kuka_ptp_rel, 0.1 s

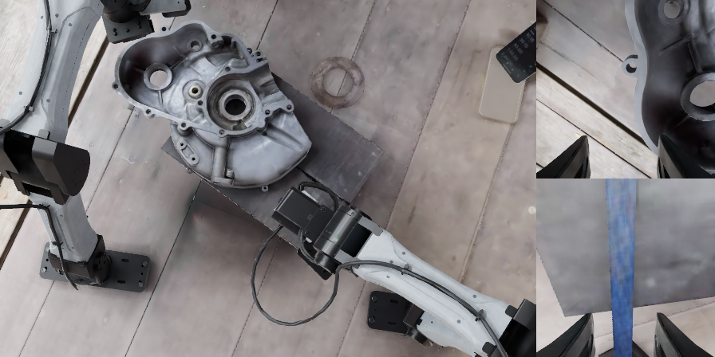R joints 63 81 58 -69 0 9, 100 -110 107, -1 -2 -100, 81 -58 1, 39. L joints -7 117 123 -86 -1 60, 417 262 210, 17 -1 -99, -90 -40 -15, 43. Camera 57 -12 1066, 15 2 -99, 15 -99 0

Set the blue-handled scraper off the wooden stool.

R: PTP_REL {A1 -0.04, A2 0.02, A3 0.01, A4 0.02, A5 -0.07, A6 -0.03}
R: GRIP(33.6)
L: GRIP(42.5)
